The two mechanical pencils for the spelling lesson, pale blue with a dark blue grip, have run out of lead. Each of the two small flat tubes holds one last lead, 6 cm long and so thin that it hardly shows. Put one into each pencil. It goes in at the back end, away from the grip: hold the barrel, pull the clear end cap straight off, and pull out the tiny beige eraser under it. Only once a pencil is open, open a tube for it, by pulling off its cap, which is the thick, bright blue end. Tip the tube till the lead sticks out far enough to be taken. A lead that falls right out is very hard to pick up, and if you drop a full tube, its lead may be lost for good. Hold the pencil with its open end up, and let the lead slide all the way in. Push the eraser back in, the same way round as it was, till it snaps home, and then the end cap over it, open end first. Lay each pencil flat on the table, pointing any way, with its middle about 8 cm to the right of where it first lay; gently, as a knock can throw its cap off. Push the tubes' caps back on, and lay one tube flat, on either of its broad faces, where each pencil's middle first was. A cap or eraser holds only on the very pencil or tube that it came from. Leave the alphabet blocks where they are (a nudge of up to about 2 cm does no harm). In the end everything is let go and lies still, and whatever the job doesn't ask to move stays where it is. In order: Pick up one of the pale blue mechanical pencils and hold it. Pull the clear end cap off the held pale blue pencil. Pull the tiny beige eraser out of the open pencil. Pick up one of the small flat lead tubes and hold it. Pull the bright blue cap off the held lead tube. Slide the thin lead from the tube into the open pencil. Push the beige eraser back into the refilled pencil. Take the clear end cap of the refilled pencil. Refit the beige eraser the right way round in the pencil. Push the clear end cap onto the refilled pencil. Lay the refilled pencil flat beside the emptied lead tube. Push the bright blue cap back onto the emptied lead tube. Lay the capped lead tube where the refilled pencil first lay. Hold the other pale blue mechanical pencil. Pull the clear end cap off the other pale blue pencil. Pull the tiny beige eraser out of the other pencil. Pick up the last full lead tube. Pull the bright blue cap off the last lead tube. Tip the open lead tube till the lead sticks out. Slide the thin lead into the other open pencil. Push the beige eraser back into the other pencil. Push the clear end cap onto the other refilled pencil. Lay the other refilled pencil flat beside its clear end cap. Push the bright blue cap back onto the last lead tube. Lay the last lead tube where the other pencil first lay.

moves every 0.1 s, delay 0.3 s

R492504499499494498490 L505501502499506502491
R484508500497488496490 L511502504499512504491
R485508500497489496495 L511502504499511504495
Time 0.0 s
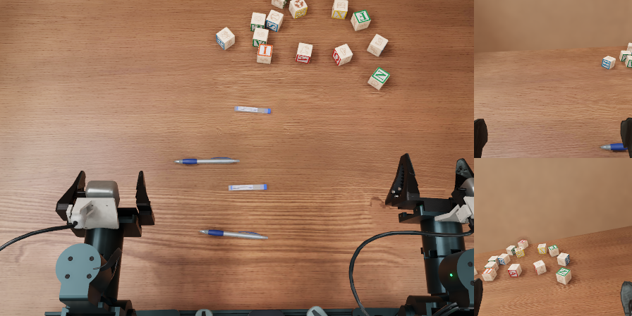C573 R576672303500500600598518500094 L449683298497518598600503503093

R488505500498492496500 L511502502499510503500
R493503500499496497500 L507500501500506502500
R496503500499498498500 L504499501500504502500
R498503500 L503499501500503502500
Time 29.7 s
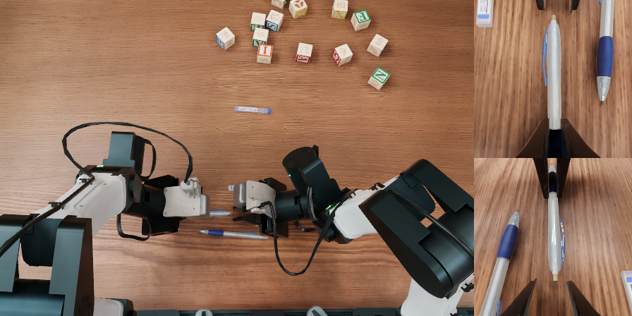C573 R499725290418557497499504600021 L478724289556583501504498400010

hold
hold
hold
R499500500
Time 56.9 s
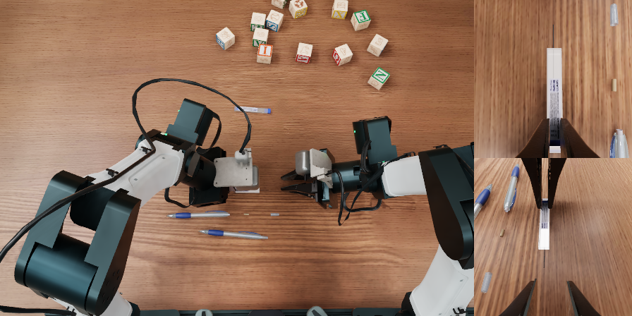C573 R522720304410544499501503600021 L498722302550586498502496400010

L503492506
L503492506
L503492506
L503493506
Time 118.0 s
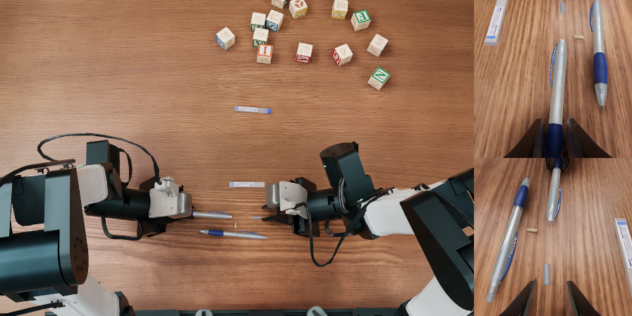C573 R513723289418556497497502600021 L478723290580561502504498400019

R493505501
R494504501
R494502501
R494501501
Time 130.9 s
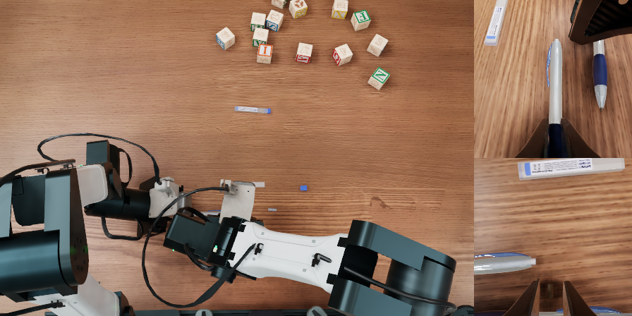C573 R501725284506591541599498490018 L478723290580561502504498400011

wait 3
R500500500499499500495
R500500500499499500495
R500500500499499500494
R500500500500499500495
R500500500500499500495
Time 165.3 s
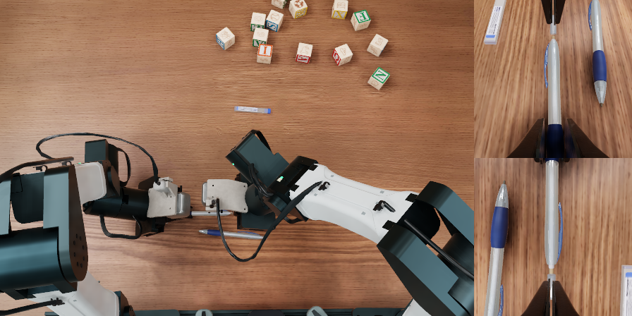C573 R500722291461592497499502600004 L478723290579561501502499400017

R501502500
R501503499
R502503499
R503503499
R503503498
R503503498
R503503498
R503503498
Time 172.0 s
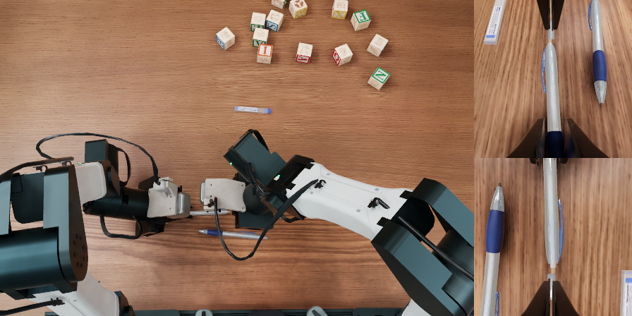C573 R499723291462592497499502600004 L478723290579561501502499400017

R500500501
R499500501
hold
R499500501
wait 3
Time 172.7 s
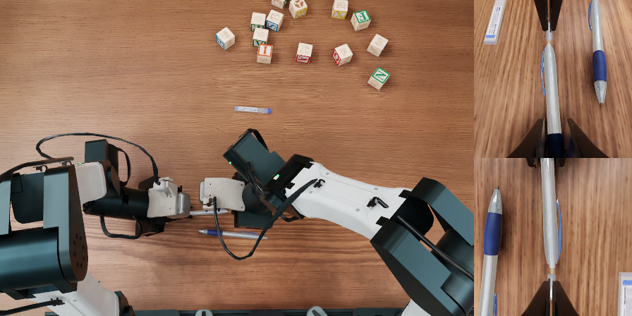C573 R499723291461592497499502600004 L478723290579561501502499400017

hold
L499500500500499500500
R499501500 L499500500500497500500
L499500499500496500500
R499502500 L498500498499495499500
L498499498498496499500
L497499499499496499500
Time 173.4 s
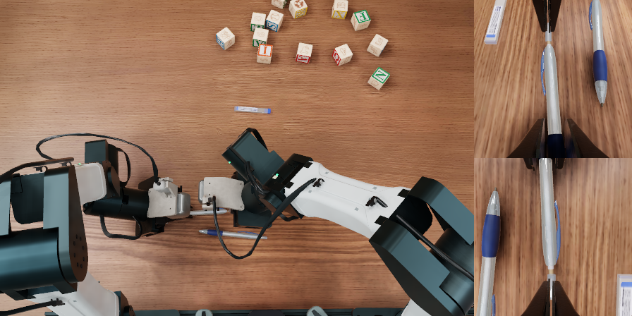C573 R499723292461592497499502600004 L478724290579561502503499400017

L498499500499496499500
L499499500499497499500
hold
hold
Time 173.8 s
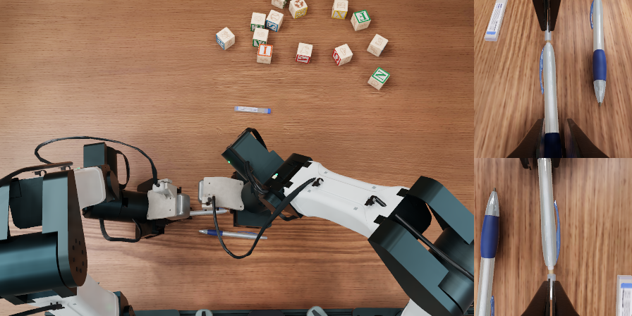C573 R499723292461592497499502600004 L477724289579561504505499400016

hold
hold
hold
hold
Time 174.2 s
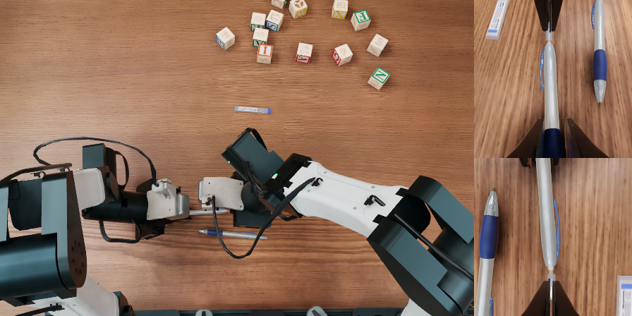C573 R499724292461592497499502600004 L477724289579561504507498400016

hold
R500500499 L499500500
R499500499 L499500501501498500500
L499499501
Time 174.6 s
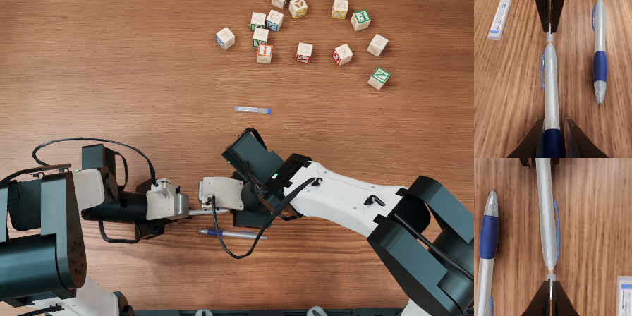C573 R498724292461592497499502600004 L477723289580560505508498400016

L500499501500498500500
hold
hold
hold
hold
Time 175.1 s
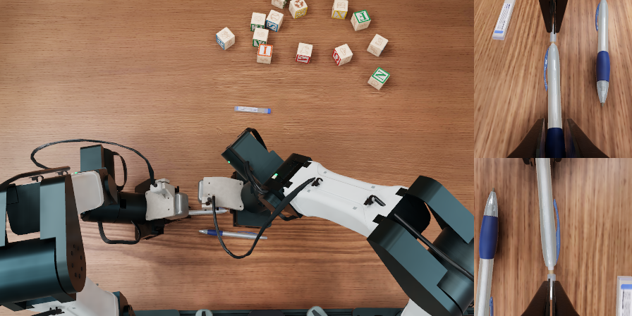C573 R498724292461592497499502600004 L477723290579560507510499400016

L500500500500500500495
L500500500500500500495
L500500500500500500495
L500500500500500500495
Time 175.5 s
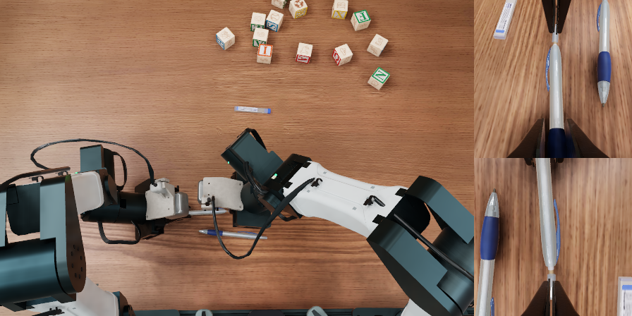C573 R498724292461592497499502600004 L477723290579560507510499401015

L500500500500500500495
L500500500500500500495
L500500500500500500495
L500500500500500500509
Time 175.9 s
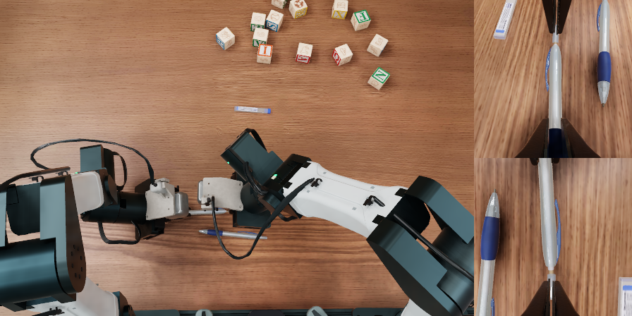C573 R498724292461592497499502600004 L477723290579560507510498401010

hold
hold
hold
R498499500
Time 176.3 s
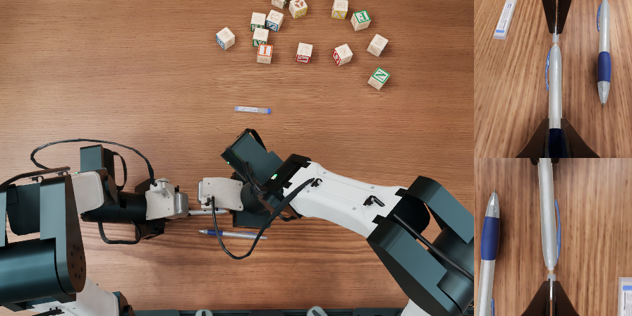C573 R498724292461592497499502600004 L477723290579560507510498401010

R497499500
R496499500500499503500
R496498500500499506500
R496498500500498511500
R497498498499497515500 L501500498
R501499494497497517500 L502500498
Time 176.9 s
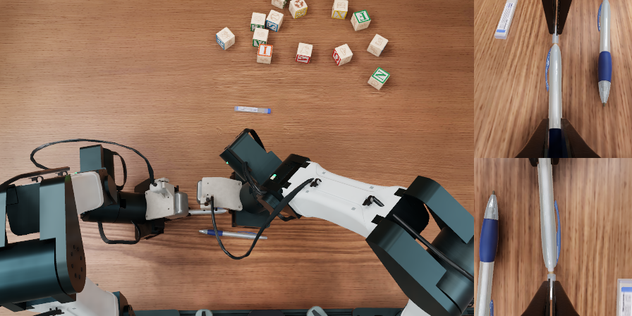C573 R498724292461592498499502600004 L477723290579560508511499401010

R504500492497496517500 L503500497
R505499491497496512500 L504500498
R504499490497496507500 L504500498
R504499490497497504500 L503500497
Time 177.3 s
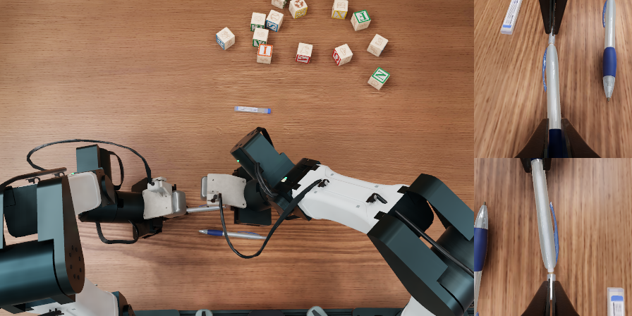C573 R496724294449586500499500600004 L476723291579561509512499401011

R504499490497497503500 L503500497
R504499491498497503500 L503500498
R503499491498497503500 L503500499
R503499491498497502500 L502500499
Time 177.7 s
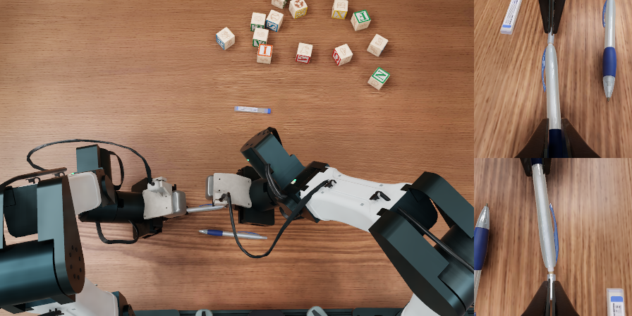C573 R496724294444583499499500600004 L476723291579561509512499401010

R501498493498498501500
R501498493
R500498494
R500498495
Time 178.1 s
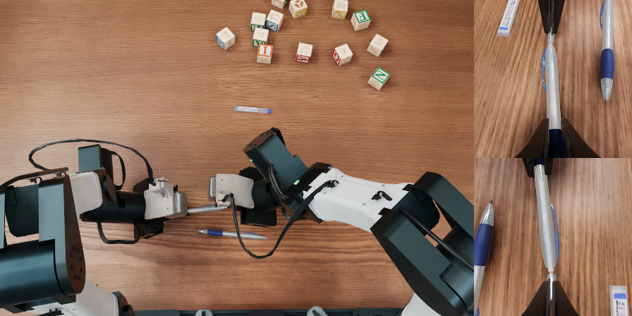C573 R497724293442582498498501600004 L476723290579561508511499401010

R500498496
R499498497
R499498499
hold
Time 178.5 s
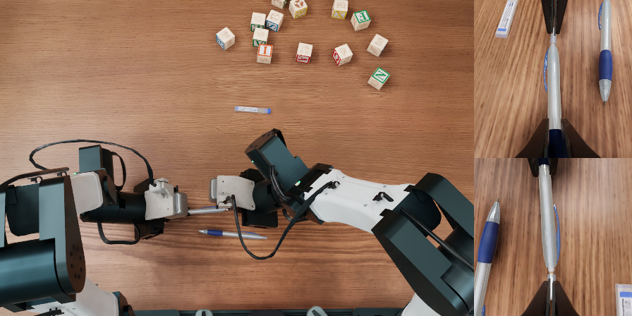C573 R497724292442581497497502600004 L477723290579560508511499401010

hold
hold
R499499501
R498498501501499503500
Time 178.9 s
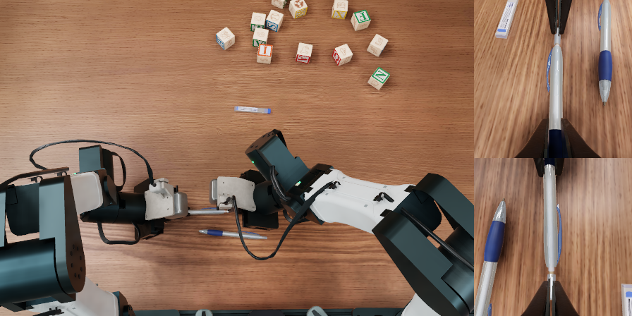C573 R498724291442581495497503600004 L477723290579560508511499401010

R497497502501499505500
R497497502501499508500
R498497502500499509500
R497497502500499510500
R497497502500499511500
R497497502499498511500
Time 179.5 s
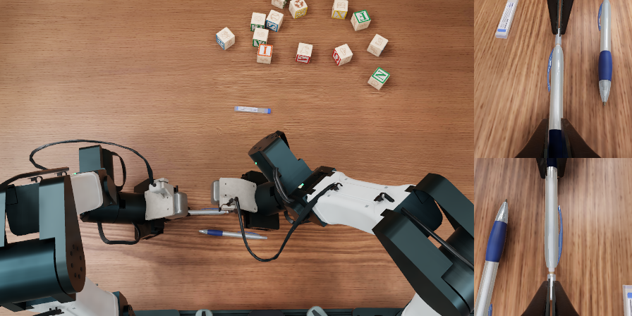C573 R498724291439579496496502600004 L477723290579560508511499401010

R497497502498498511500
R497498502498498511500
R497500501498498511500
R498503501497498511500
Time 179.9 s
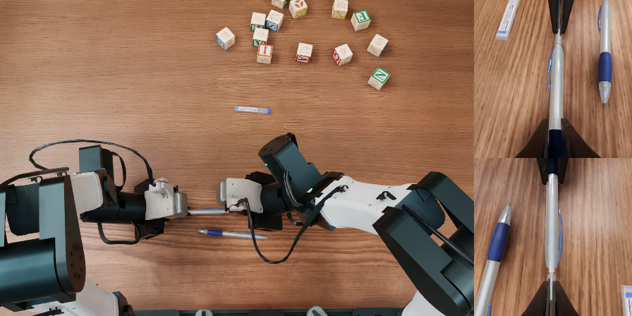C573 R498724291431573496495501600004 L477723290580560508511499401011

R499504501497499510500
R502507500496500508500
R503507500495500506500
R503508500494501504500
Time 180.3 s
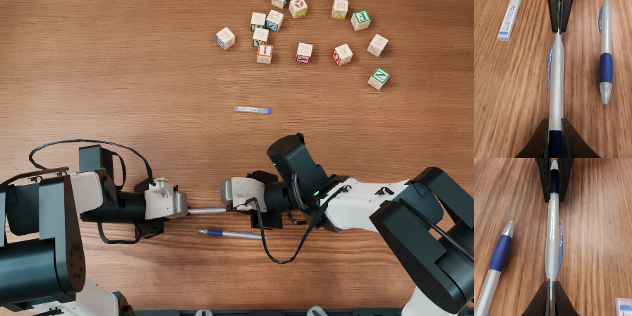C573 R496722292423563495492499600004 L477723290580559508511499401011

R504509500494501503500
R504509500495502501500
R504509500495502500500
R504509501496502499500
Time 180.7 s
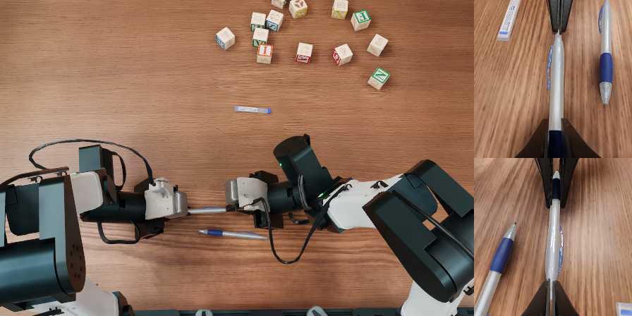C573 R496722292418557493491498600004 L477723290580560508511499401011

R504509501496502499500
R504509501496502499500
R504509501496502499500
R504508500496502499500
R503506501497502498500
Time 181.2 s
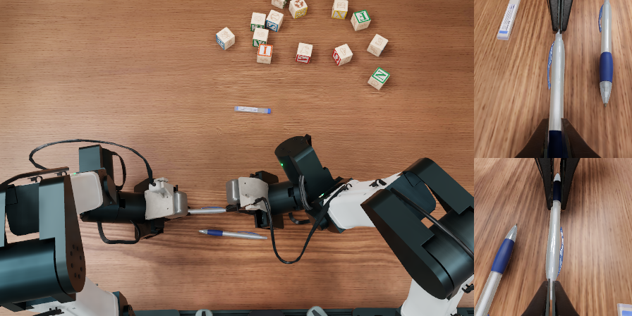C573 R496722291417556492490499600004 L477723290580560508511499401011

R503505501498502498500 L501498500
R502504501 L502498501
R502503501 L502498501
R502503501 L502498500
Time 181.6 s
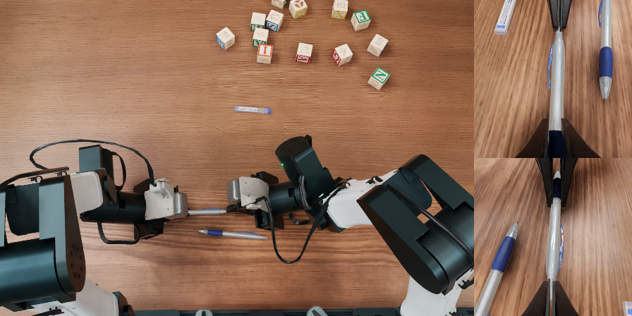C573 R496723291417555491491502600004 L476724290579561508511499401011

R502503501 L502497500
R501502501 L502497500
R501502501 L501498500
R501502501 L501498501
R501502501 L502498501
R501502501 L502498500
L501498500
hold
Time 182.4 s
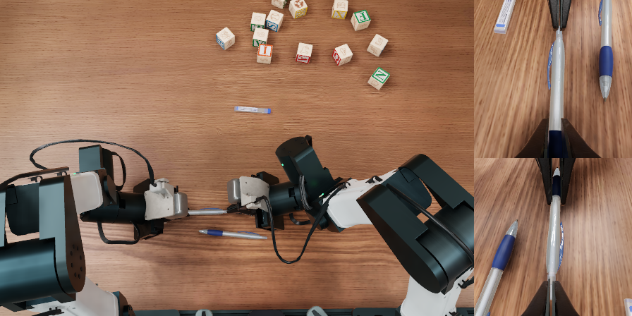C573 R496724291417555491491503600004 L476724290578562508511499401011

hold
hold
hold
hold
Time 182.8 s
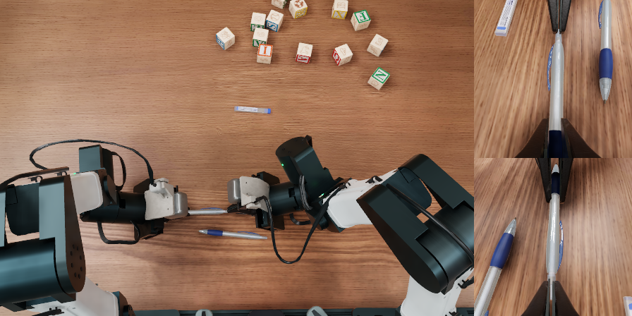C573 R496724291418556492492503600004 L476724290579561508511499401011

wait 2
R499499500
hold
R498499501
R498499501
R498499501
R497498501
R496498501
R495498502
R494498501
R492498501
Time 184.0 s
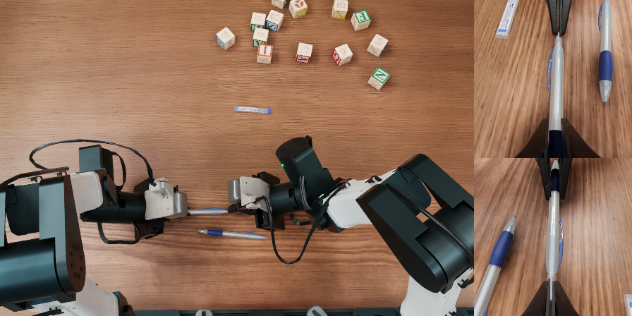C573 R496724291418556492492503600004 L477723290579560508511499401011

R492498501
R493497501
R493497501
R493496501
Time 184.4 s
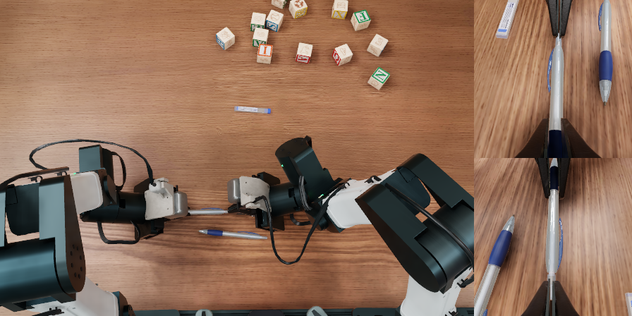C573 R496725291418557492493504600004 L477723290579560508511499401011

R493497501
R494497501
R494497501
R496497501
R498497501
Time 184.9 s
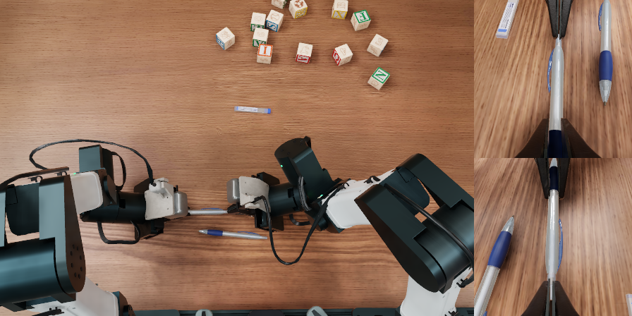C573 R496725291418557492493504600004 L477723290579560508511499401011

R498498501
R498498501
R498498501
R498497501
R498498501
R498498501
R498498501501499501518
R499498501501499501518
R501498501500500501510
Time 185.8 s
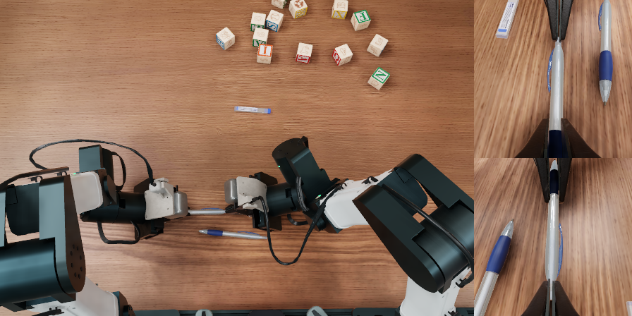C573 R495725291418557492493503600004 L477723290579560508511499401011

R504500500
R504500500
R504501500
R504501499
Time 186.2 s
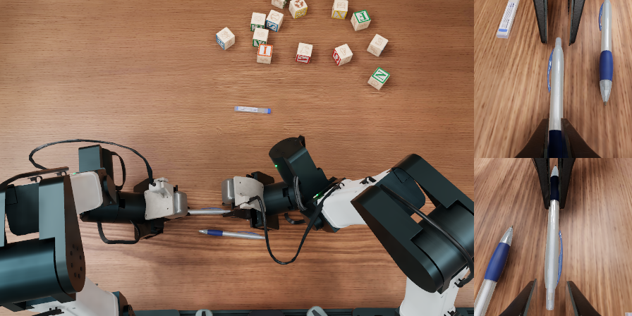C573 R494724291418556492492502600021 L476723290579560508511499401011

R503501499
R504501499
R506500498
R512496498499500499500
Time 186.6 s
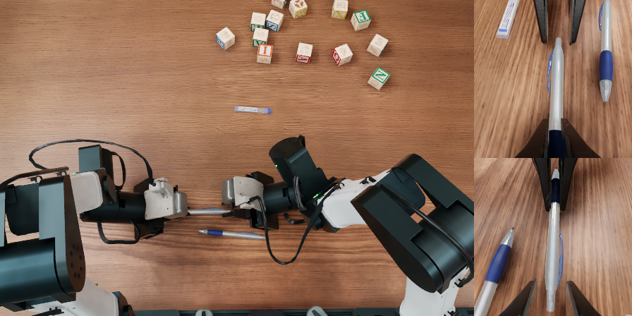C573 R494724291417556492491502600021 L476723290579560508511499401011

R517491499
R526485503 L500499500
R533483506504498502500 L500497500
R528485505505497502500 L500497500
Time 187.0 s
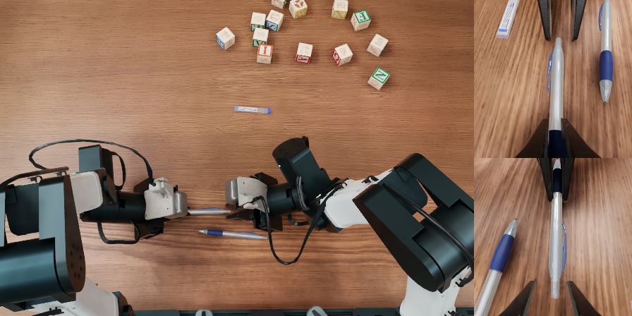C573 R495725291418557491492505600021 L476723290579560508511499401011

R528487506506497503500 L503493506500499498500
R531488507505497503500 L506489511501498496500
R536489509505498503500 L509485515501497494500
R535487511507497503500 L517486522501495492500
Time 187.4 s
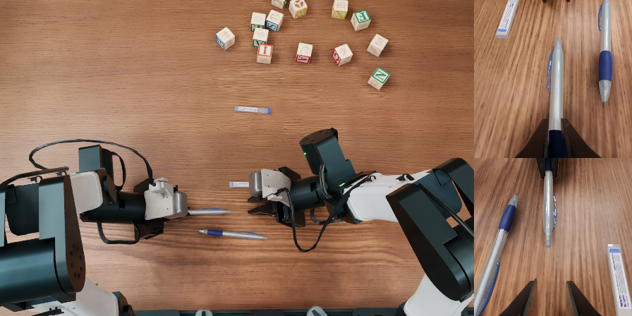C573 R507722293419558491495508600021 L477723290579560508511499401011

R534484515510496504500 L524487531502492492500
R532482520512496504500 L529487533499491491500
R530482523514496504500 L532490527492488492500
R528484522513497504500 L533495523489486493500
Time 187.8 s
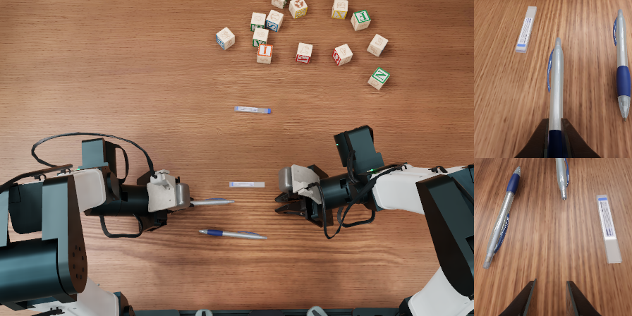C573 R521722293419558490499515599021 L479721296581557513513504401011

R527487520512497503500 L532501518485485495500
R519491516510497502500 L522509507482486497500
R513495513509496501500 L517515504482487501500
R510496511507497501500 L514516505486488503500
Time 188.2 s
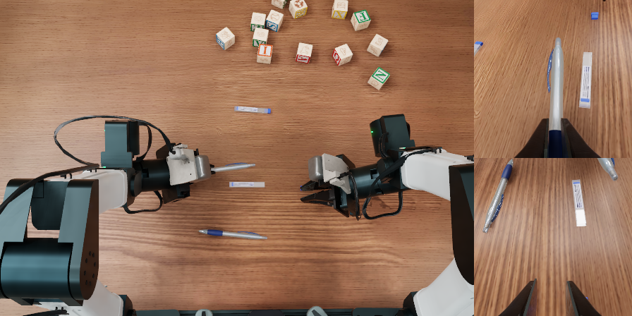C573 R532718299418557494500511599021 L490715311584548525521514403011

R509497511505498501500 L514515507489490505500
R508497510504499501500 L511513509491490505500
R505497508504499501500 L507509510494492504500
R502497506503499501500 L504508510497494504500
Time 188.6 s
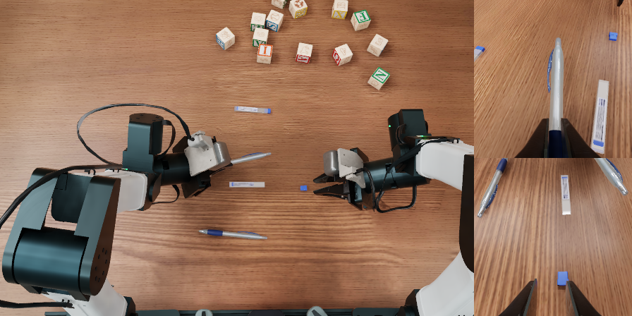C573 R538717302417556496500506600021 L497717313582550527530503405011

R500497505 L503509508498496505500
R500497505 L504511507499497505500
R500497505 L503509506499498504500
R500497505 L501509504499498503500
